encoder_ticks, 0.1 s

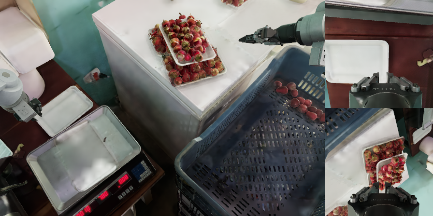R joints -130 -70 54 52 -33 38 38, 737 -142 371, 36 64 -68, -38 77 52, 13. L joints 152 26 -78 -69 13 -21 46, 518 556 84, 16 12 -98, -80 59 -6, 18. Camera 153 26 979, 46 7 -88, 14 -99 0
569,1251,2659,2644,1669,2475,2481,13,3774,2342,1155,1259,2191,1812,2574,18

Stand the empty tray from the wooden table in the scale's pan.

569,1251,2659,2644,1669,2475,2481,14,3814,2348,1164,1262,2199,1834,2532,18
